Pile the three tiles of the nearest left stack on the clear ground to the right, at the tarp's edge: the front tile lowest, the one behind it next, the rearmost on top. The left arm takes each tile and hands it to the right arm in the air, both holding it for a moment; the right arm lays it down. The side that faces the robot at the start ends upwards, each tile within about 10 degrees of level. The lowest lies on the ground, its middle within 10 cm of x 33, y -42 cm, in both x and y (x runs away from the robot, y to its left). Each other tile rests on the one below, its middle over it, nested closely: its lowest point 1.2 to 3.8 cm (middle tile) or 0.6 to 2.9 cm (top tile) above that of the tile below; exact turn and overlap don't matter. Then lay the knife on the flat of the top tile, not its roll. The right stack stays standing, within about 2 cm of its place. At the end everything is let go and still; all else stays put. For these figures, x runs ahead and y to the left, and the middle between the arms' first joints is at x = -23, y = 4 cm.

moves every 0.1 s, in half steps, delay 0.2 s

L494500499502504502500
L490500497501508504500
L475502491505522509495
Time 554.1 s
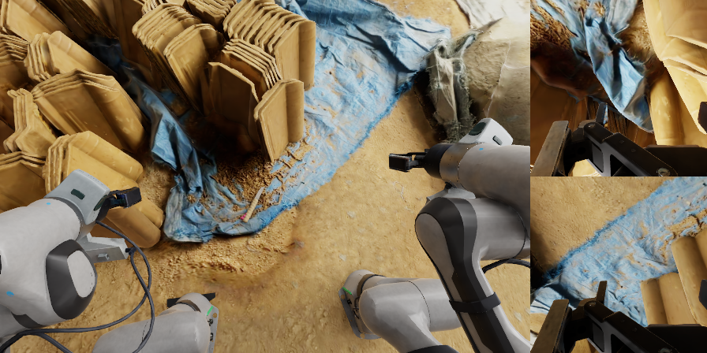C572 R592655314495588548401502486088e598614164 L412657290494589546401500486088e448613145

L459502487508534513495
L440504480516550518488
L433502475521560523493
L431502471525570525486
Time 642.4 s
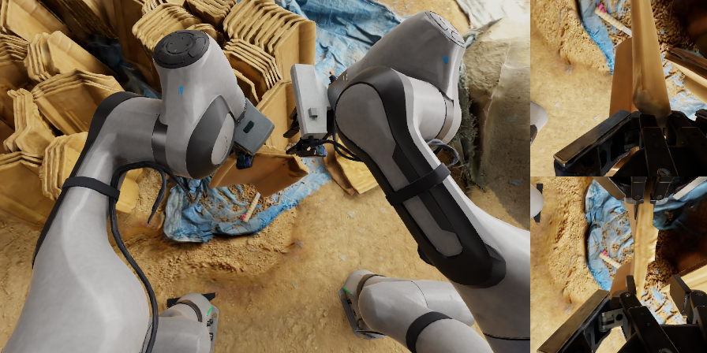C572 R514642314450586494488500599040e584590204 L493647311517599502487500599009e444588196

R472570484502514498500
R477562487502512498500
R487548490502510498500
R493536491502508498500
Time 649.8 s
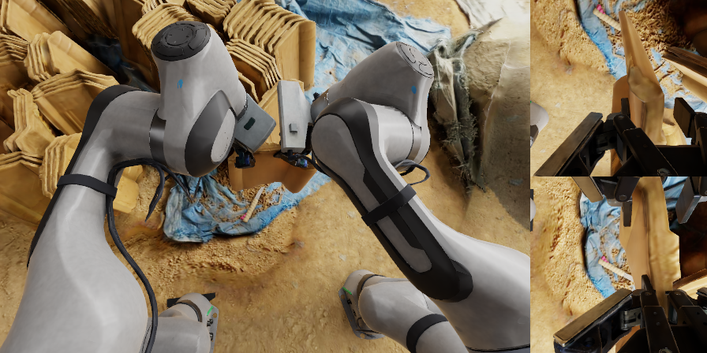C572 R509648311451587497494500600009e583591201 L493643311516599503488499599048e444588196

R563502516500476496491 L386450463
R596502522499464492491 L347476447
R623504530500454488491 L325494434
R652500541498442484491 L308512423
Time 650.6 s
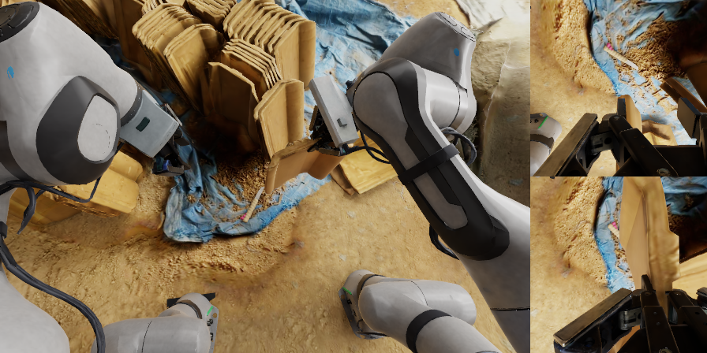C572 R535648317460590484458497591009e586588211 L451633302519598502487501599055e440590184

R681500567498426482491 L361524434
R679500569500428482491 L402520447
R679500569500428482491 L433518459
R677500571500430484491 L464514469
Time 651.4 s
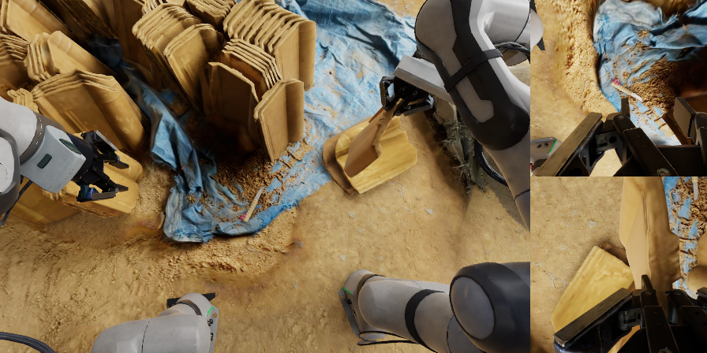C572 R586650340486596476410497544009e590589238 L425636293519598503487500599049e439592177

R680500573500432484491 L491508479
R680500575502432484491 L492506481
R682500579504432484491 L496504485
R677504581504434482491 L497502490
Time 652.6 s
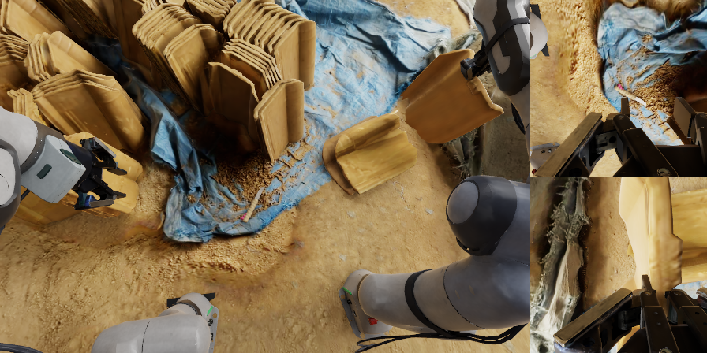C572 R646658370509599492406506466009e601598263 L424637289517599502488500599049e439593174

R525514495494482487491 L499500506
R522510489494486487491 L499500506
R520506486494488487491 L499500506
R520504484494488487491 L499500506
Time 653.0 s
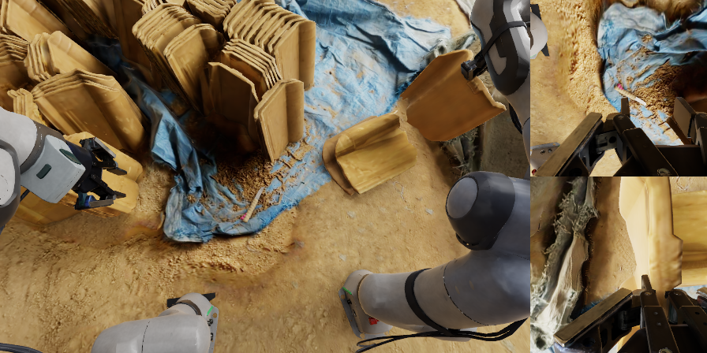C572 R648660372510599493408507462009e602599264 L424637289517599502488500599049e439593174

R520502482493488489491 L499500506
R520502482491488489491 L499500506
R520502482491490489491 L500498504
R518502484493492489491 L500498504
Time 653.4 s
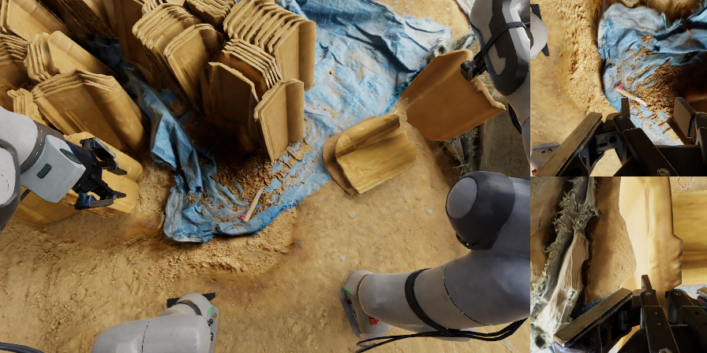C572 R648660373511599493408507460009e602599264 L424638290517599502488500599049e439593174

R512502487495494491491 L500496504
R505500491497496496491 L500496504
R499496494 L500496504
R499494496
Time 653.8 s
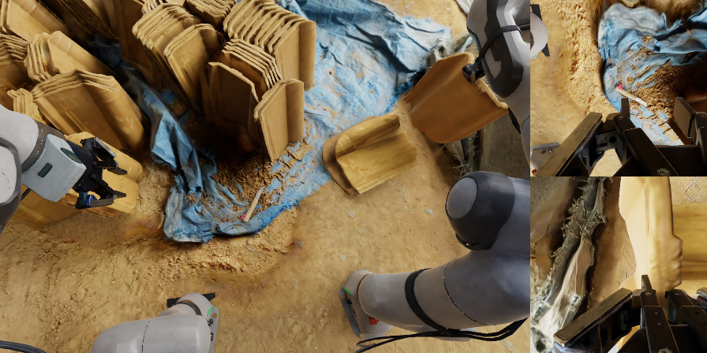C572 R651661371516598490410510457009e602599264 L424638290517599502488500599049e439593175

R499494496
R500496496
R502498496
hold
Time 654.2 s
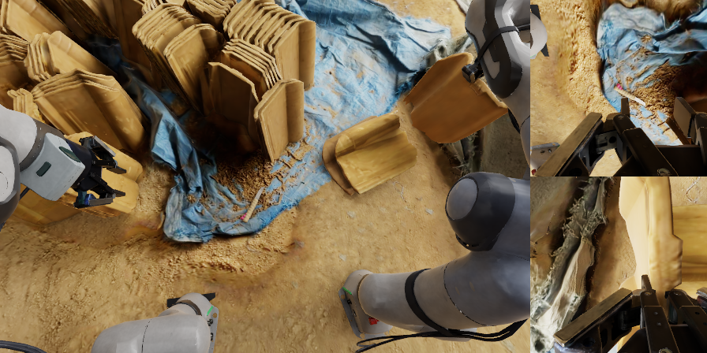C572 R650660371516598490411510456009e602599264 L424637290517599502488500599049e439592175

hold
hold
hold
hold
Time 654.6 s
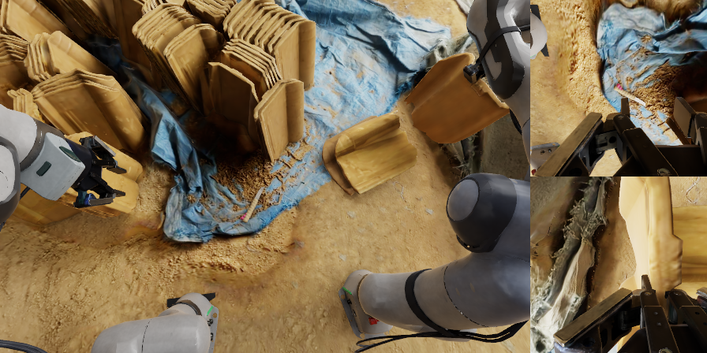C572 R650661370516598490410510457009e602599264 L424637290517599502488500599049e439592175

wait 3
R500506500
R500512500
R502530500500504500491
R502548498
R504562500500508500491
R504570499502510500491
R502572498502512500491
R502572498502514500491
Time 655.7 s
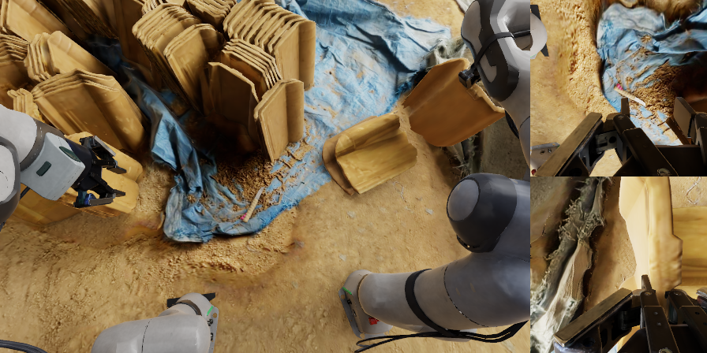C572 R651667370515598489410509457009e602599264 L424637290517599502488500599049e439592175

R502564498502514500491
R500556500502512500491
R500544502502512500491
R501534504502510500491
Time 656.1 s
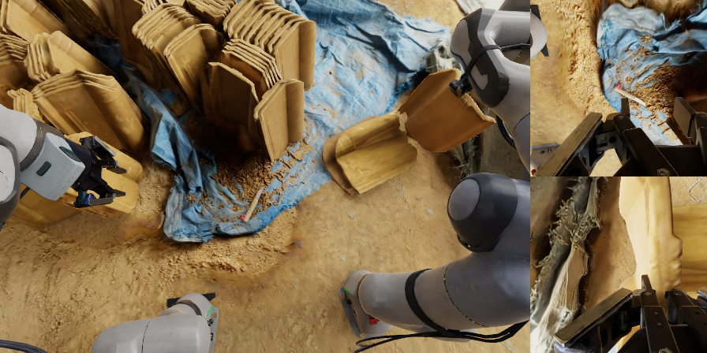C572 R651677369515598489409509459009e602599264 L424637290517599502488500599049e439592175

R498526502502510498491
R496522501504508497491
R483518494507508491491
R470514484508508485491
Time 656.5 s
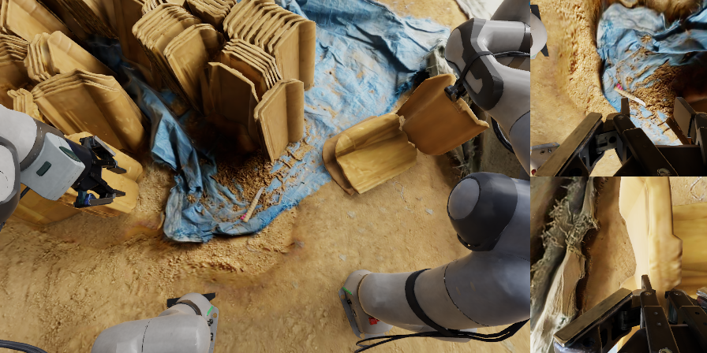C572 R651681369515598489409509460009e602599264 L424637290517599502488500599049e439592175

R445510469515508480491
R427512453519506474491
R415520441528504469491
R406526432534502468491
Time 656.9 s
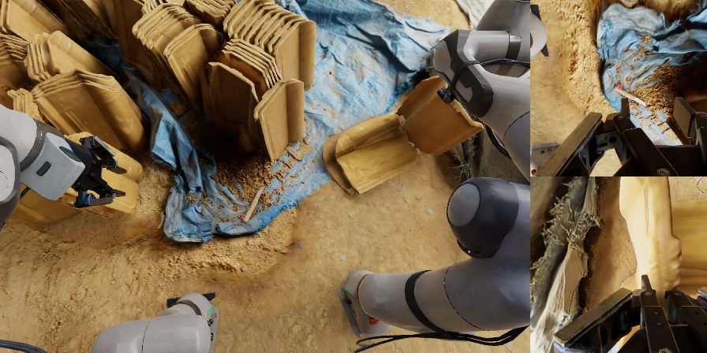C572 R647683368523597493410518461009e599596258 L424637290517599502488500599049e439592175

R404534427540500469491
R405540426542496469490
R410548428544494467490
R412554430544492467490
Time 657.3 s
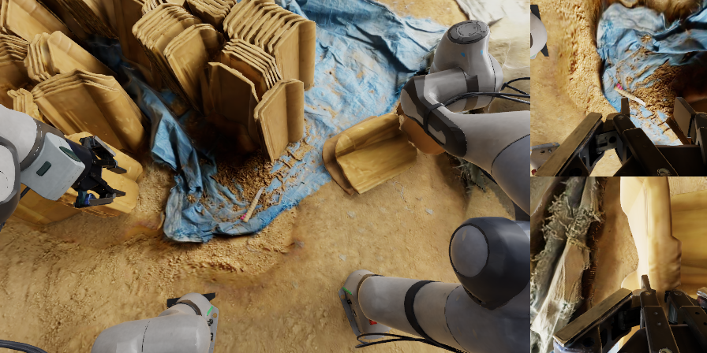C572 R633687362541591509416541464009e593590244 L424637290517599502488500599049e439592175

R417562435542494467490
R423566442541494465490
R426568450537496464490
R427568457533496462490
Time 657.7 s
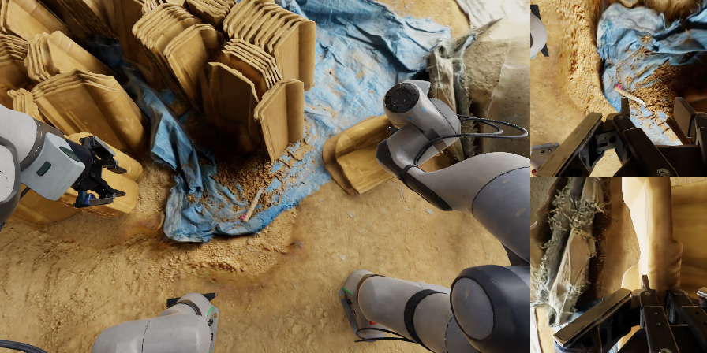C572 R622694354556578526428562469010e589588234 L424637290517599502488500599049e439592175

R432570461527498459490
R436574464526502455490
R443570469522502456490
R449568471519502460490
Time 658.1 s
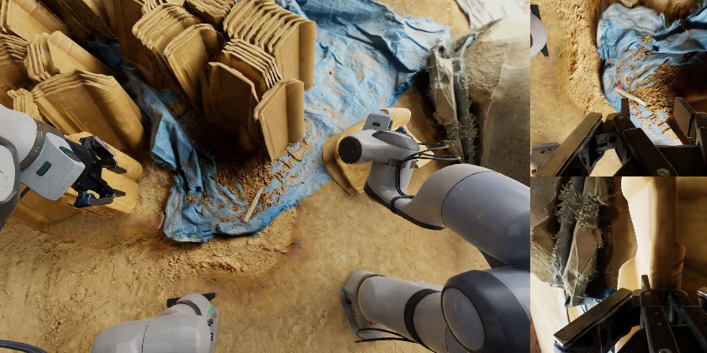C572 R611707348571558541445581480010e586589238 L424637290517599502488500599049e439592175

R461556475514500469515
R469544476509500479515
R474540479499500494530
R481544475493502507523
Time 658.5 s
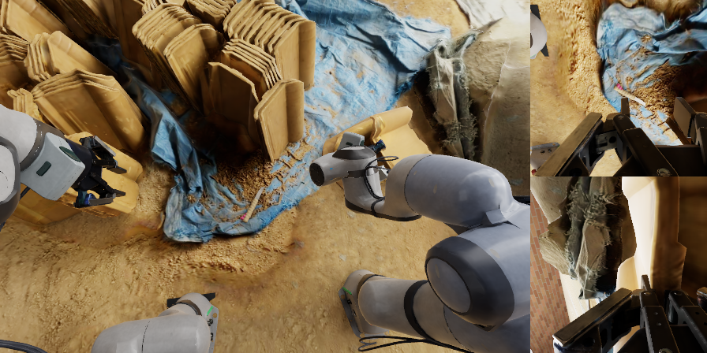C572 R605716346578543545458590488017e584592250 L424637290517599502488500599049e439592175

R487562472487504521515
R486584466482506530507
R491592461477506535500
R493594457475508539500
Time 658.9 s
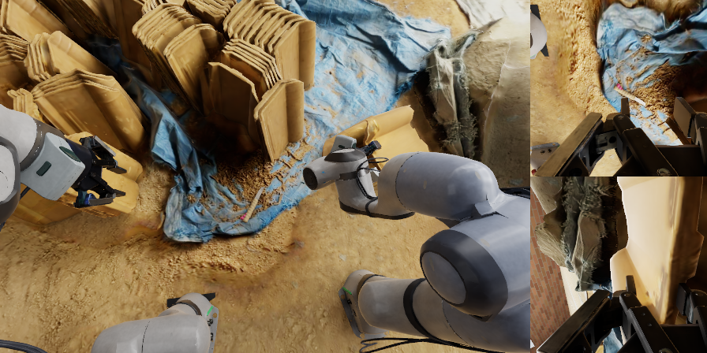C572 R601718347576545547456588486040e584593252 L424637290517599502488500599049e439592175

R498588453473510537500
R500580452474510533500
R502576452474510527500
R502574454477508525500
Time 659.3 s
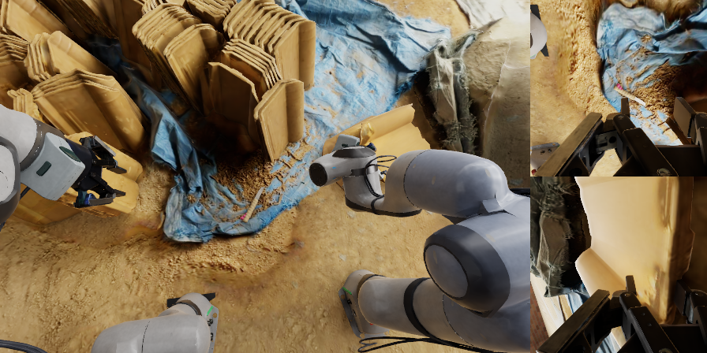C572 R598727346565562544440578479040e586593253 L424637290517599502488500599049e439592175

R502572452480508518500
R502570452482510514500
R500568452485510508500
R498568449485510506500
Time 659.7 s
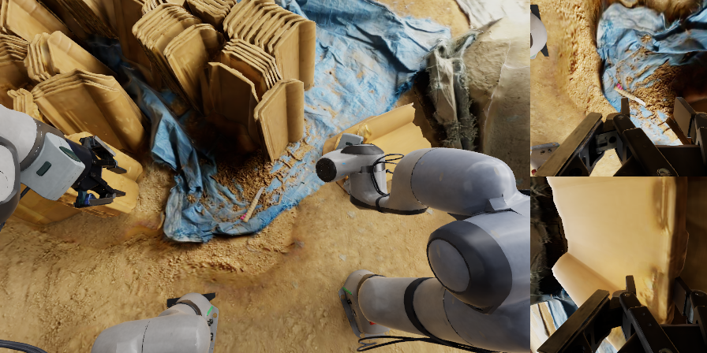C572 R597730346560568542435572476040e587593253 L424637290517599502488500599049e439592175

R496564451485510506500
R494560451487510506500
R490552450487510504500
R488546448489510505500
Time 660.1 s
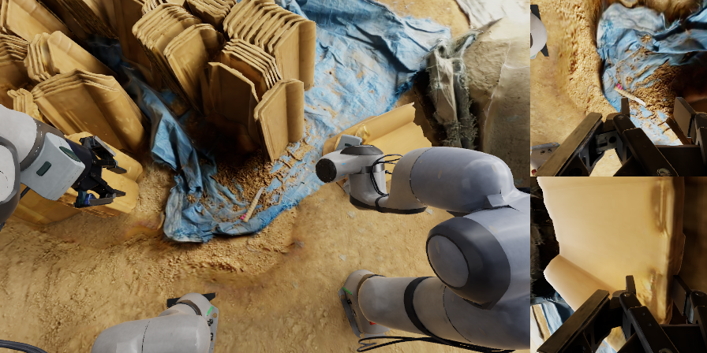C572 R596732345559569541434571475040e587593254 L424637290517599502488500599049e439592175

R484538448489512505500
R485534446489512505500
R477514441490512503500
R473494438490510503500
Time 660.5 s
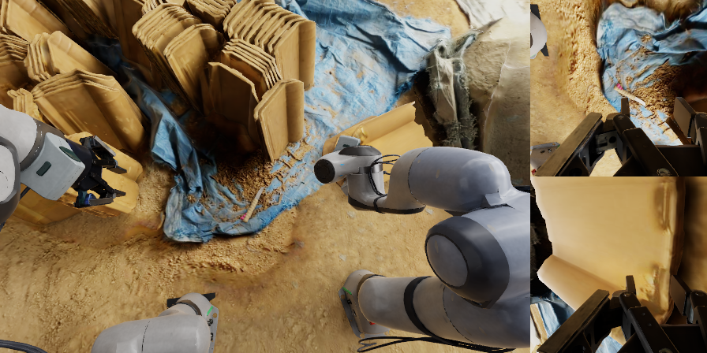C572 R594733344559570540434570474040e586593254 L424637290517599502488500599049e439592175

R473452438490510501500
R480418437490508501500
R490390434490506501500
R499374431492506499500
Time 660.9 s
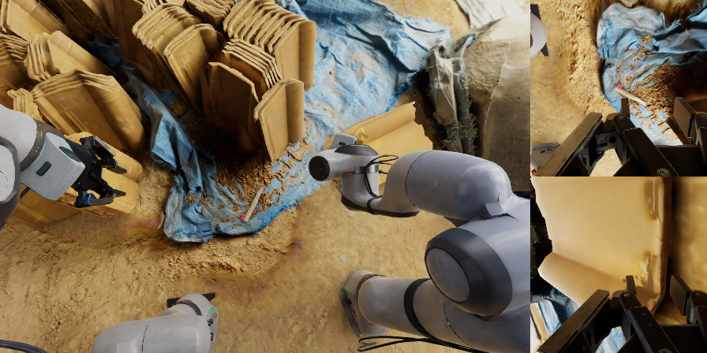C572 R588725344558571539432569475040e584591246 L424637290517599502488500599049e439592175

R505402430492506499500
R506436432492506501500
R508488436490508503500
R509526443487508504500
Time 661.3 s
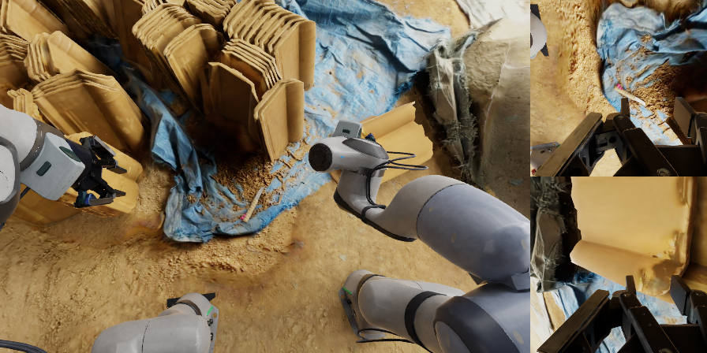C572 R587702342559569541434571476040e582588229 L424637290517599502488500599049e439592175

R508548449485508504500
R508556453485508506500
R506554454485508506500
R505552456485508506500
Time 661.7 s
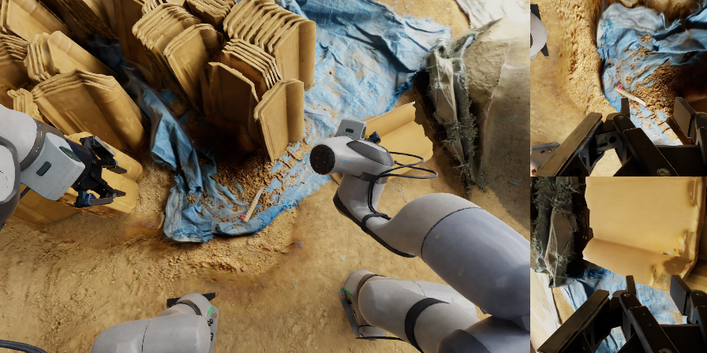C572 R587699340560569541434572476040e581587221 L424637290517599502488500599049e439592175

R504544464487506504500
R503532478492504503500
R501518490496504503500
R500510500
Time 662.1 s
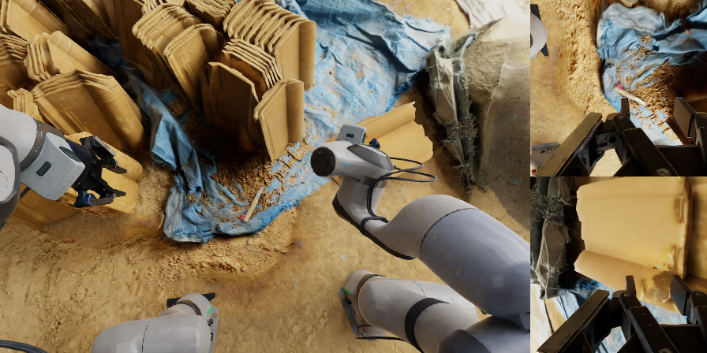C572 R588704335560572536433569474040e581587222 L424637290517599502488500599049e439592175

R500502504
R497498506
R497496508
R495496507
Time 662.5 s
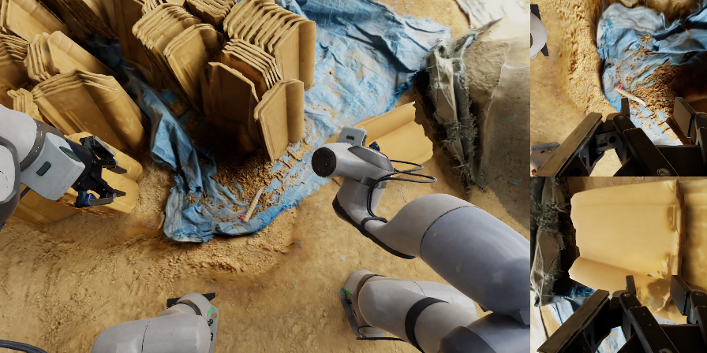C572 R588706334559573534431568474040e582587222 L424637290517599502488500599049e439592175

R497496508
R497498506
R500498504
R500500502
hold
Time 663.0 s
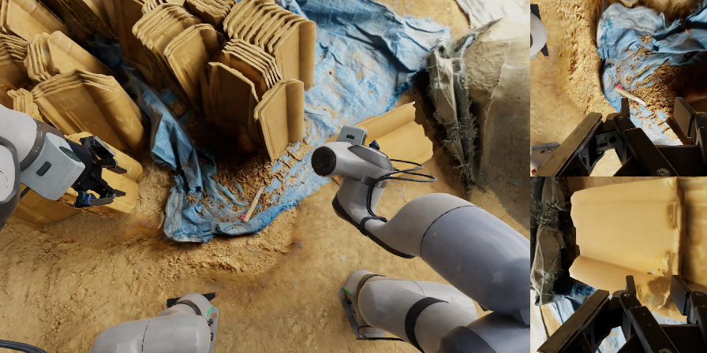C572 R588705335559573535431568475040e582587223 L424637290517599502488500599049e439592175

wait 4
R488500497500502502500
R477500491500504504500
R444502479499512510500
R417502469500518516500
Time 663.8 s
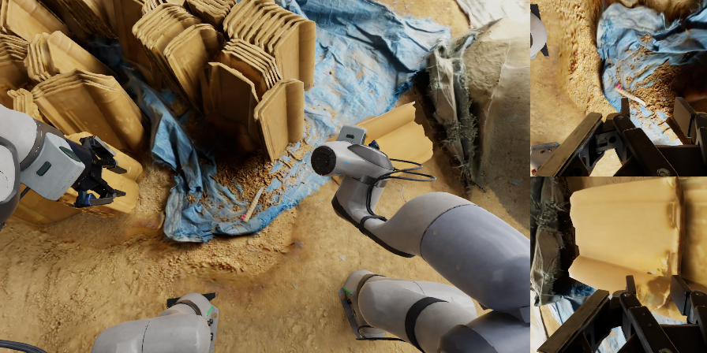C572 R587706335559574534430567475040e582587223 L424637290517599502488500599049e439592175

R375502454499528524500
R348504445500536532500
R328506438501542536500
R320508437501546538500
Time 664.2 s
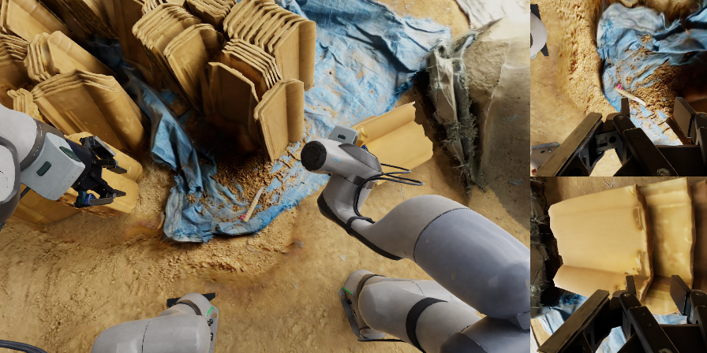C572 R572706328553581525420557482040e581587222 L424637290517599502488500599049e439592175

R321514435499548538500
R320520437499550538500
R322530439499550538500
R322538439497552538500
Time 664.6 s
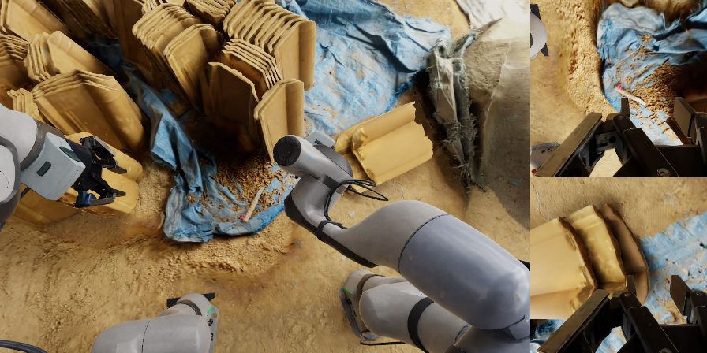C572 R544707317539591514408539501040e579588224 L424637290517599502488500599049e439592175

R322546439497550538500
R320552443499550540500
R325558446499548540500
R333560447499548538500
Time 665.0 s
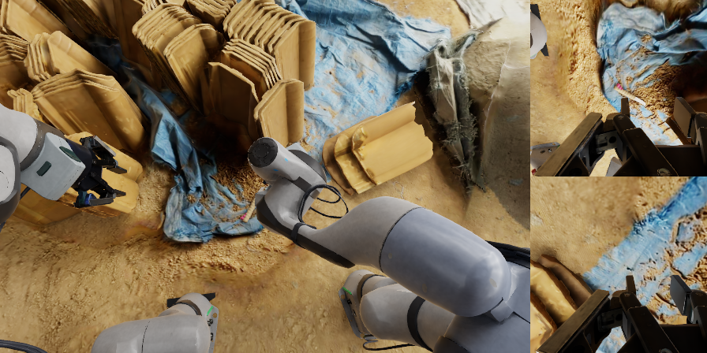C572 R517713306522597504405520523040e576589231 L424637290517599502488500599049e439592175

R362564456498540532500
R385568465499534526500
R422566480500524518500
R449564492500518512500
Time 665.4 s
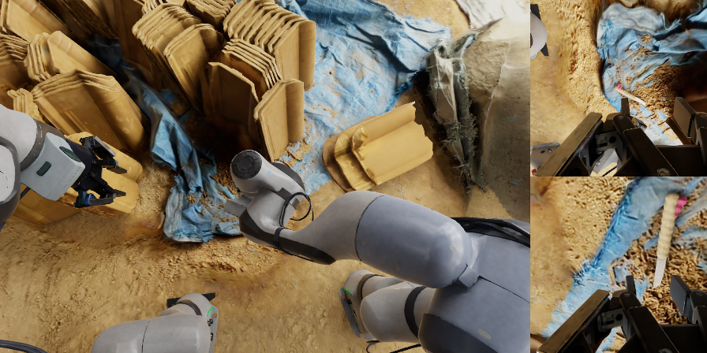C572 R495722298505600500409505541040e572591240 L424637290517599502488500599049e439592175

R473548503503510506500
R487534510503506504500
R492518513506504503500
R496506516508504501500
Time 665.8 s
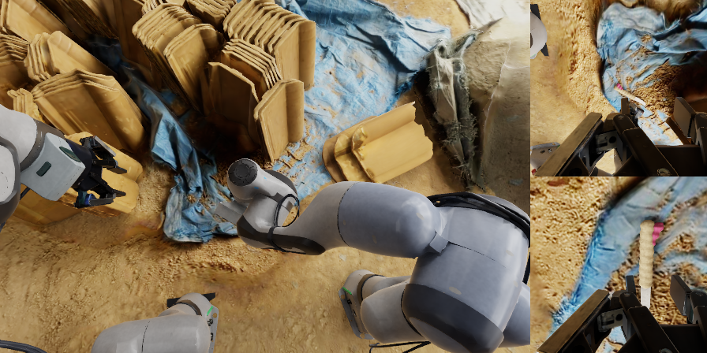C572 R489731295501600497411502546040e569593248 L424637290517599502488500599049e439592175

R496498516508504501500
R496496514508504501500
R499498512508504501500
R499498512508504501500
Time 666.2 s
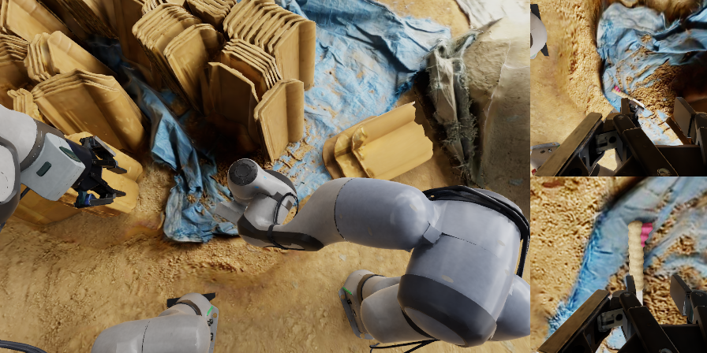C572 R489732296500600497411502546040e569594250 L424637290517599502488500599049e439592175

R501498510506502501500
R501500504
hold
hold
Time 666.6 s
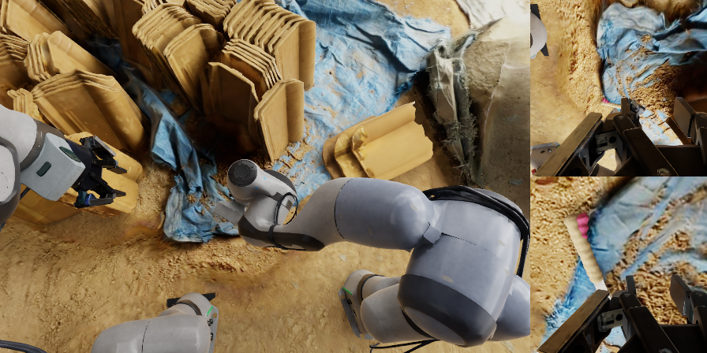C572 R489731297500600499412500547040e569594250 L424637290517599502488500599049e439592175

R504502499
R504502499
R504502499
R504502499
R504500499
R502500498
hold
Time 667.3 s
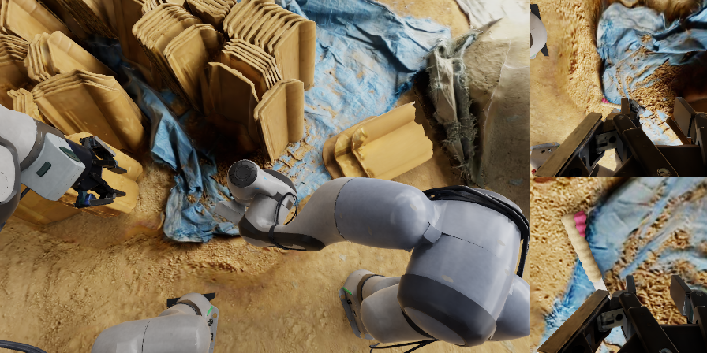C572 R489732297500600500412500548040e569594250 L424637290517599502488500599049e439592175

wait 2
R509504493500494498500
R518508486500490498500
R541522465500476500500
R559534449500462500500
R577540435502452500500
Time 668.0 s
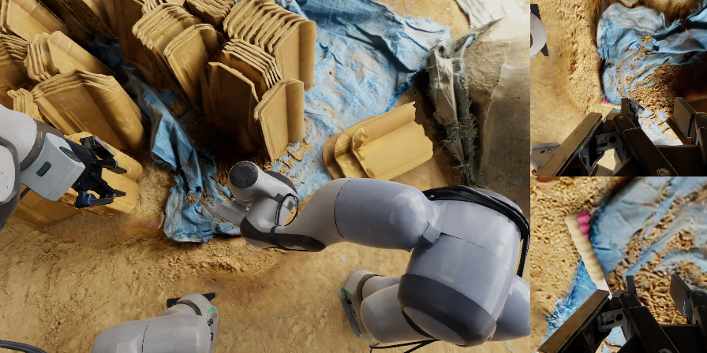C572 R490733296500600500411500545040e569594249 L424637290517599502488500599049e439592175

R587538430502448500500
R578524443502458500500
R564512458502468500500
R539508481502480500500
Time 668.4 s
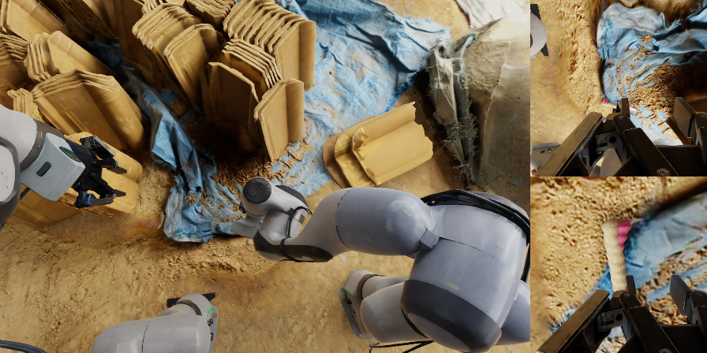C572 R500742286500600499403500523040e570593247 L424637290517599502488500599049e439592175

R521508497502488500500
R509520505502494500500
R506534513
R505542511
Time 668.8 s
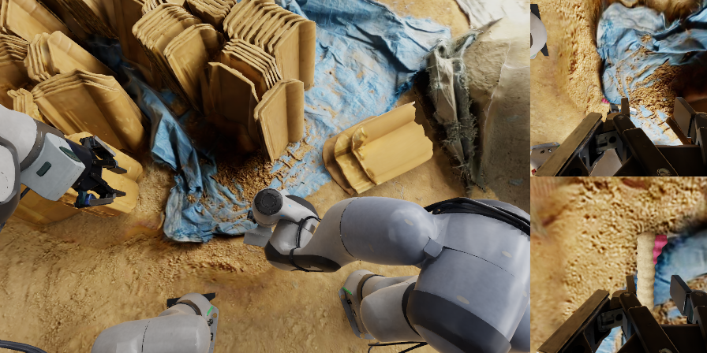C572 R504744283500600500401500516040e571593246 L424637290517599502488500599049e439592175

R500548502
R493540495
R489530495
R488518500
